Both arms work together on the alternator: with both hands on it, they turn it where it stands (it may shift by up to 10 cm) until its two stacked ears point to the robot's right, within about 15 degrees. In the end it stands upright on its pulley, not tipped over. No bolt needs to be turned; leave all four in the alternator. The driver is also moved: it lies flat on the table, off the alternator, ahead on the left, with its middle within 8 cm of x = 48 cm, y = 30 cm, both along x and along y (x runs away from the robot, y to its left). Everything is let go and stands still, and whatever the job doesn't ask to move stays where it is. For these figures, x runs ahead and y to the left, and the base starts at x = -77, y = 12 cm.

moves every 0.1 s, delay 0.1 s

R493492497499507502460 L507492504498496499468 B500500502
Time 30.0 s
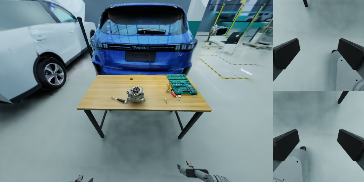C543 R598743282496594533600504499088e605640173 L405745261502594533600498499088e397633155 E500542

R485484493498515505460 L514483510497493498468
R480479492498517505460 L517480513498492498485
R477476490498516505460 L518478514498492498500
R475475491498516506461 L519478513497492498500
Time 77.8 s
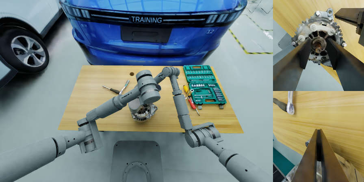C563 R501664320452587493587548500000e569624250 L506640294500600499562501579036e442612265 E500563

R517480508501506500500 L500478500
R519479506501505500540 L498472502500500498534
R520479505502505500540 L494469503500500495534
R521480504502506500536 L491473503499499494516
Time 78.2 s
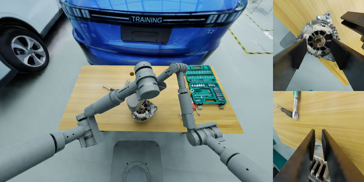C563 R508655323451587498587548494024e571624251 L505630294502600499562500578062e442608269 E500563

R521479503502506500515 L490477502499499495500
R512489501501503500500e498501498 L495488501
R503498501e495500498 L499497500
hold
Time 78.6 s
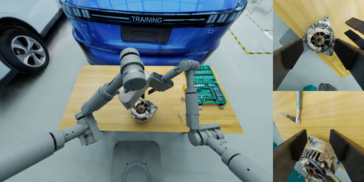C563 R515649324451587503587549490050e573625251 L501622295507600498561497579070e441606270 E500563

hold
hold
hold
hold
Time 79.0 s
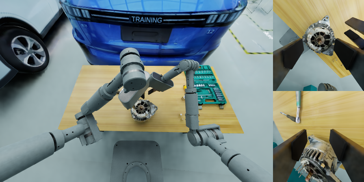C563 R515649324451587503587549490050e572625251 L501622295507600498561497579070e441606270 E500563

hold
hold
hold
hold
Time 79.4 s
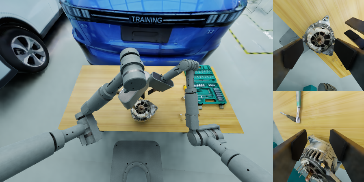C563 R515649324451587503587549490050e572625251 L501622295507600498561497579070e441606270 E500563

hold
hold
hold
hold
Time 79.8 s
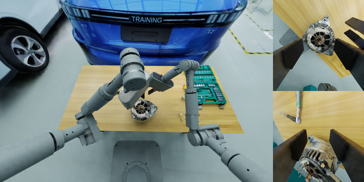C563 R515649324451587503587549490050e572625251 L502622295507600498561497579070e441606270 E500563

done
